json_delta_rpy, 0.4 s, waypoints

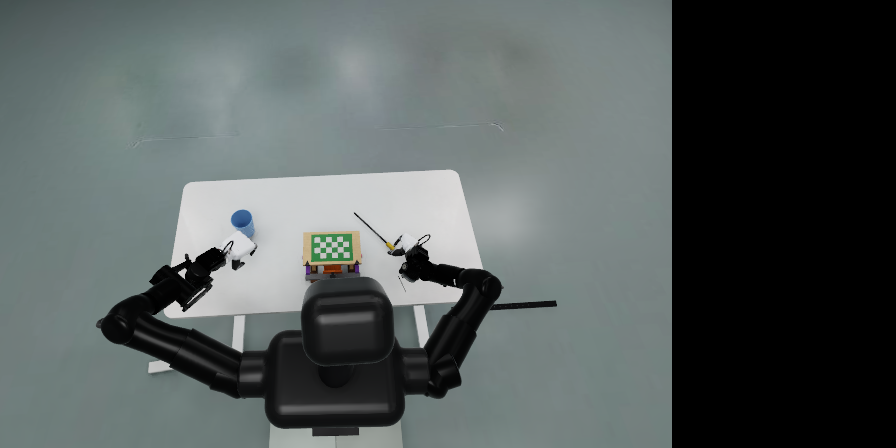R 471 -219 48, 35 67 -65, 79 -58 -17, 38, tips -45 118 186, -46 175 203, -49 123 148, -68 130 138, -88 137 128. L 382 291 169, -10 -14 -99, 82 -57 0, 31, tips 36 110 189, 39 177 200, 43 125 148, 65 130 140, 85 134 133. Camera -90 -7 1309, 47 0 -88, -1 -100 0

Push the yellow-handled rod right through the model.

{"right": {"position": {"x": 16.1, "y": -15.4, "z": -20.9}, "rotation": {"roll": -10.1, "pitch": -4.8, "yaw": 3.5}, "grip": 0.36, "thumb": {"thumb_x": 0.0, "thumb_y": -0.1, "thumb_z": 0.0}}, "left": {"position": {"x": -0.1, "y": 0.7, "z": 0.0}, "rotation": {"roll": 0.0, "pitch": 0.1, "yaw": 0.1}, "grip": 0.31, "thumb": {"thumb_x": 0.1, "thumb_y": 0.3, "thumb_z": 0.0}, "index": {"index_x": -0.1, "index_y": 0.7, "index_z": 0.0}}}
